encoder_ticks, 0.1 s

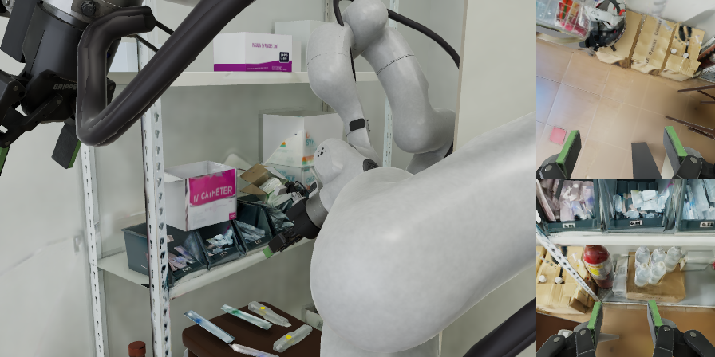R joints -23 33 72 -156 -108 107 156, 343 -231 828, 72 -20 -66, -28 -96 -2, 54. L joints 5 -64 5 -161 2 126 11, 345 531 1168, 47 3 -88, -1 -100 -3, 91. Camera -48 917 1265, 33 -92 -21, -94 -34 0
1790,2426,2867,274,817,3268,3828,54,2107,1324,2106,218,2073,3477,2172,91

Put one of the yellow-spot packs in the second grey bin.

1900,2504,2827,338,855,3215,3820,54,2107,1324,2106,218,2073,3477,2172,91
